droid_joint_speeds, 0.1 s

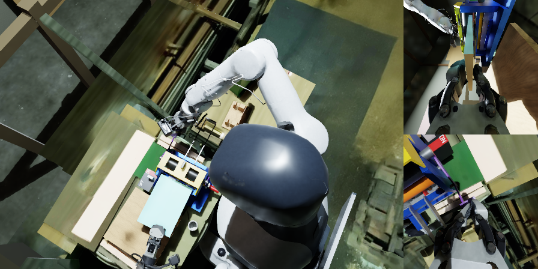R joints -143 66 104 -98 13 -13 -5, 457 -150 161, 28 51 -82, 88 -47 1, 0. L joints 89 -49 -75 -70 132 35 82, 291 231 148, 21 -98 2, 0 -2 -100, 13. Camera 150 125 1337, 15 -27 -95, -87 -50 0

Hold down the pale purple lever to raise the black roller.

[-0.09, -0.01, -0.02, 0.05, -0.05, 0.01, -0.06, 1.00, -0.15, -0.04, 0.23, -0.03, 0.12, 0.01, -0.16, 1.00]
